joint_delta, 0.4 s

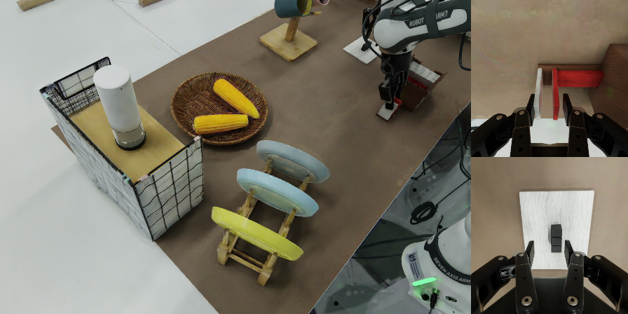R joints -1 19 23 -113 -7 128 -59, 553 -150 48, -3 0 -100, 100 -8 -3, 44. L joints -27 4 -7 -127 -14 110 -25, 346 101 60, -41 0 -91, -1 -100 0, 39. Camera 246 960 732, 35 -45 -82, -72 -69 7

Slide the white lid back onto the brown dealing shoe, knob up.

R510528490503481537512499 L500500500500500500500499
